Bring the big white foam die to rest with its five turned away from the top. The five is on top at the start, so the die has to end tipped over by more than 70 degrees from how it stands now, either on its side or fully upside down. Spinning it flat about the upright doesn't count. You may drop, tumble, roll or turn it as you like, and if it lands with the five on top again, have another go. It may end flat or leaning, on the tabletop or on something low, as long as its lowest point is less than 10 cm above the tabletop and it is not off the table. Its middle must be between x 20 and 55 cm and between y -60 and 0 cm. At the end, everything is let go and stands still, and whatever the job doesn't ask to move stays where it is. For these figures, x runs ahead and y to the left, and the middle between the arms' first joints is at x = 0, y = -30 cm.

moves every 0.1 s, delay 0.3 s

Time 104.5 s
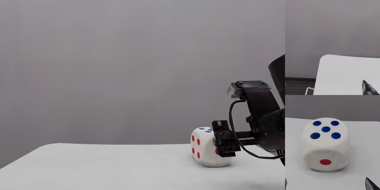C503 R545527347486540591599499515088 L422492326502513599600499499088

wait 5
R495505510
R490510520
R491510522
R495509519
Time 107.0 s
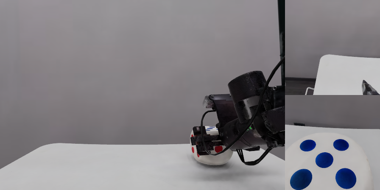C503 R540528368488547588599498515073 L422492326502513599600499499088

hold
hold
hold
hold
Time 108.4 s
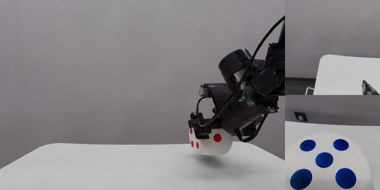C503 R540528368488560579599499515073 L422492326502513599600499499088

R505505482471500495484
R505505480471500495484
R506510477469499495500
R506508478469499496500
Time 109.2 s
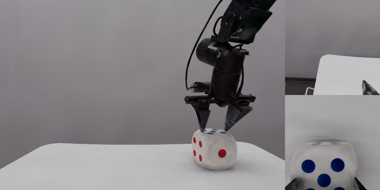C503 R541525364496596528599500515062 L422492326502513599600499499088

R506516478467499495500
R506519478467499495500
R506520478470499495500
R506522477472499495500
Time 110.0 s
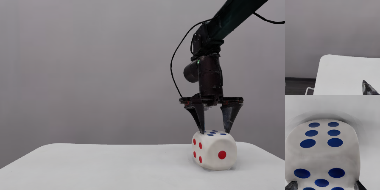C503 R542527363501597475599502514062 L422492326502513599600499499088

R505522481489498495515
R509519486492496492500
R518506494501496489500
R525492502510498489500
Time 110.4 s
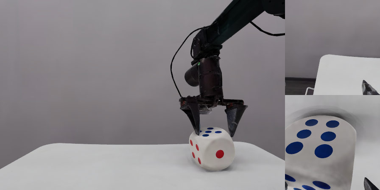C503 R538528360495594467599509512087 L422492326502513599600499499088

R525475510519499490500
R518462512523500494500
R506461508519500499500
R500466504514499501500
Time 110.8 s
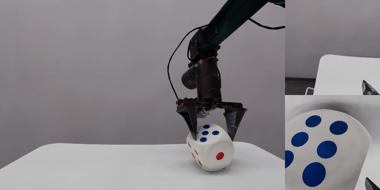C503 R541526358501597475599503515088 L422492326502513599600499499088

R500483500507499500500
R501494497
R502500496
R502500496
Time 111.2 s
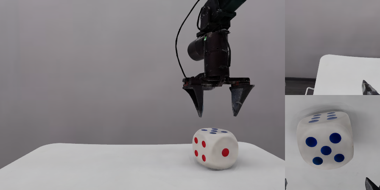C503 R542514362500600496599500515088 L422492326502513599600499499088

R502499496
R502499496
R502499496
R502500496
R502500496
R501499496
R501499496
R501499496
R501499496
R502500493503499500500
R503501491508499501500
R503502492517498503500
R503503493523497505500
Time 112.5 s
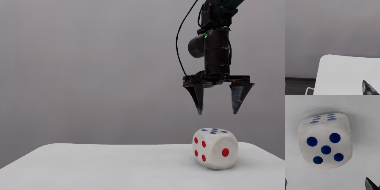C503 R543514360501600496599500515088 L422492326502513599600499499088

R503504495526496506500
R503504497527496506500
R503505498528497506500
R503505499528497506500
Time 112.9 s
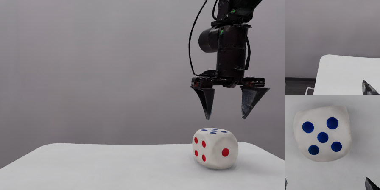C503 R545516354495598519599501517088 L422492326502513599600499499088

R503504500528497505500
R503504501528496505500
R503504501528496506500
R503503501528496506500
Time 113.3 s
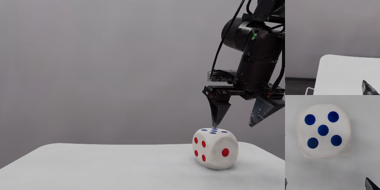C503 R547521349487585552598502522088 L422492326502513599600499499088

R501502502529496507500
R501501502530496507500
R501500503526497506500
R500495504524497505500
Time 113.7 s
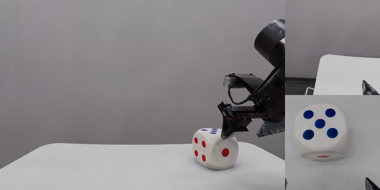C503 R549525346480567572597501525088 L422492326502513599600499499088

R499492505519497503500
R499491504514498502500
R498491504509498502500
R499495501505499501500
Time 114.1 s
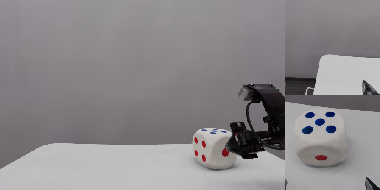C503 R550529346475546585596501528088 L422492326502513599600499499088

R499497500
hold
hold
hold
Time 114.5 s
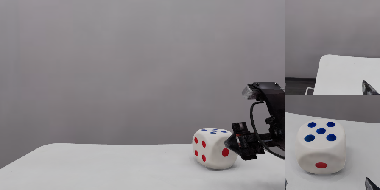C503 R550527347473539588596500529088 L422492326502513599600499499088

hold
hold
hold
R492503505
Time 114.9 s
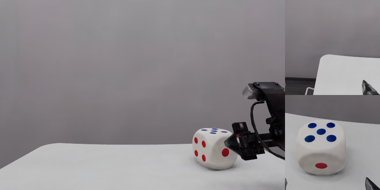C503 R550527347473539588596500529088 L422492326502513599600499499088

R484507509
R486508514
R493507517
R496508520
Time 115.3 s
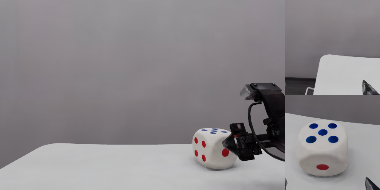C503 R547528348472539588595499531088 L422492326502513599600499499088

R496512520
R496513520
R496512520
R496511519
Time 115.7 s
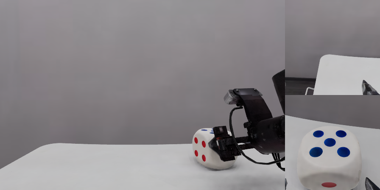C503 R543531357472537589595499530088 L422492326502513599600499499088

R496510518
R498507510
R500505503498501500474
R500503501498501500474
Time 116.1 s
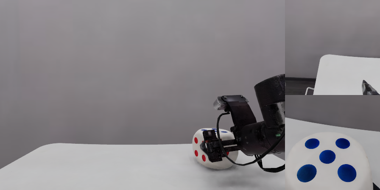C503 R541535364472538588595499530088 L422492326502513599600499499088

R500502501499501500484
R500502500499501500489
R501488499491501498489
R501474499483501496489
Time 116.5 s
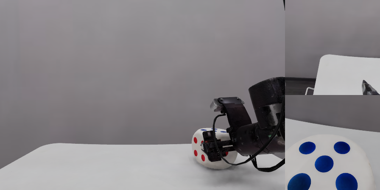C503 R541535365473538588595499530073 L422492326502513599600499499088

R501481499487501497490
R501501495492501498490
R502510494494501498490
hold
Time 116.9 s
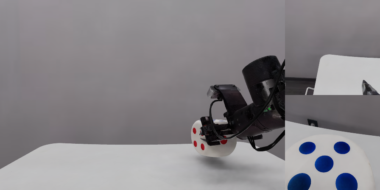C503 R541526366474547584595499530073 L422492326502513599600499499088

R501498502
R500496503
R500496503
R500496502
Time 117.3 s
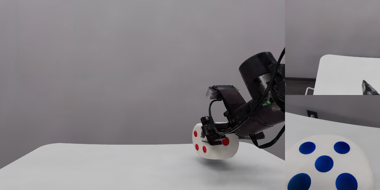C503 R541530364475553581595499530073 L422492326502513599600499499088

R501496502
R501496502
R501496502
R501496502
R500496502
R500495502497501499490
R501496502492501498490
R501496500484501495490
R502498496477501493490
R502500492473501492490
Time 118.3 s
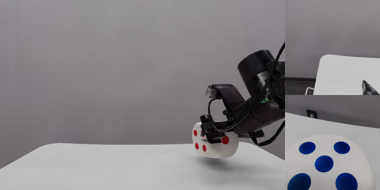C503 R541528365476556580595499530073 L422492326502513599600499499088

R503503488472500492490
R504504486472500492490
R505503486472501492490
R505505484472501491490
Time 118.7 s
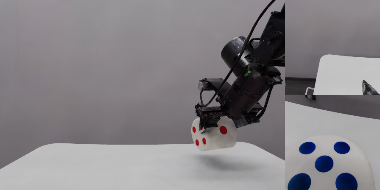C503 R541526365482577561595499530073 L422492326502513599600499499088

R505506483471501491490
R505507483472500491490
R505507483472500491490
R505508484472500491490
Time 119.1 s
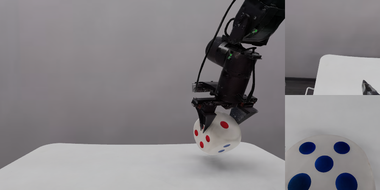C503 R542526362491595529595500530073 L422492326502513599600499499088

R505509485472501491490
R505511485471501491490
R505512486471500491490
R504512487475500492490
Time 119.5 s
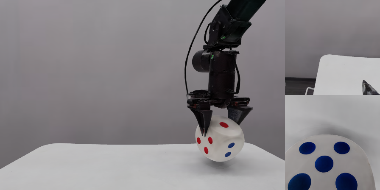C503 R542529361501600498595500530073 L422492326502513599600499499088

R505510487478500493490
R505505488484500495490
R505503488488500496490
R504501488492500497515
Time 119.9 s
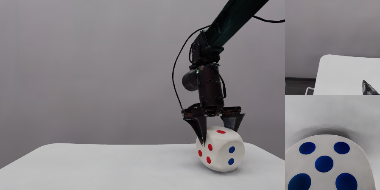C503 R542535361508596473595500530073 L422492326502513599600499499088

R504501489494500497515
R504498490495501498511
R503495492496501498500
R502483495502500500500
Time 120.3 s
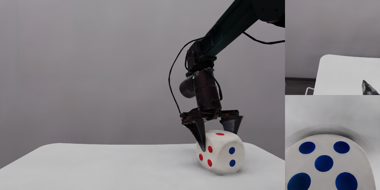C503 R543536360510594468595501530085 L422492326502513599600499499088

R502473498508500502500
R500459503516500504500
R499453506519500505500
R499458505517500505500
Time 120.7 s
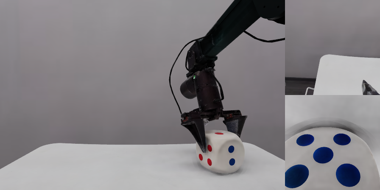C503 R543532358509595471595500530087 L422492326502513599600499499088

R499466503514500504500
R500482500507500502500
R500493498
R501499496
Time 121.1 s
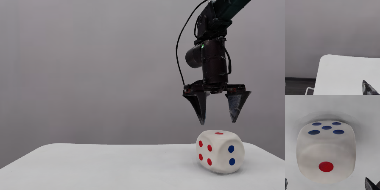C503 R543516361502600495596500529087 L422492326502513599600499499088

R501498496
R501498496
R501498496
R501498496
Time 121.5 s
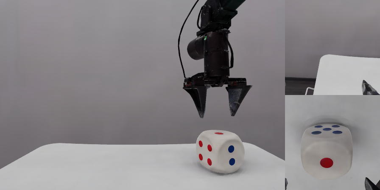C503 R543515361501600496596500529087 L422492326502513599600499499088

R501498496
R501498496
R501498496
R501498496
R501498496
R500498498
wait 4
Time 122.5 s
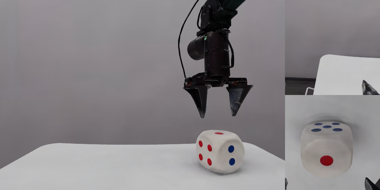C503 R543515361502600495596500529087 L422492326502513599600499499088

hold
hold
hold
hold
hold
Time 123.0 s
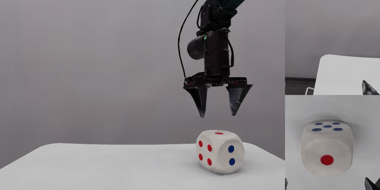C503 R543515360502600495596500529087 L422492326502513599600499499088

hold
hold
hold
hold
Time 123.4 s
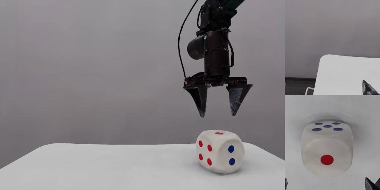C503 R543515360502600495596500529087 L422492326502513599600499499088

hold
hold
hold
hold
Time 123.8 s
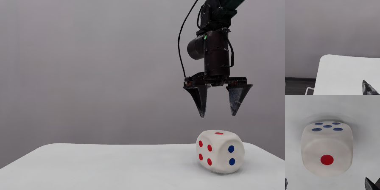C503 R543515360502600495596500529087 L422492326502513599600499499088

done
